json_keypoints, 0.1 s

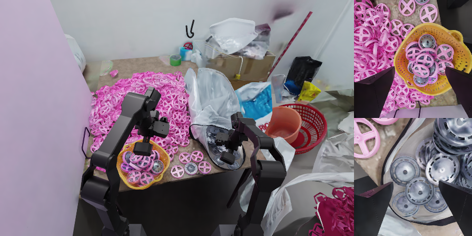R 380 -233 53, 7 14 -99, 92 -40 1, 68. L 317 131 242, 18 -5 -98, -98 11 -18, 74. Camera -124 31 836, 69 -1 -72, 0 -100 2
{"right": {"points": [371.4, -249.2, 171.4, 339.6, -215.1, 52.5, 420.3, -250.1, 53.4]}, "left": {"points": [295.6, 136.5, 359.5, 270.6, 136.2, 233.1, 362.8, 125.4, 250.0]}}

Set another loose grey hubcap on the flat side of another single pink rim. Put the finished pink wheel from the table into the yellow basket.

{"right": {"points": [374.5, -278.5, 168.4, 342.8, -244.7, 49.3, 424.0, -278.1, 50.6]}, "left": {"points": [295.4, 136.5, 359.5, 270.2, 136.2, 232.9, 363.2, 125.4, 250.2]}}
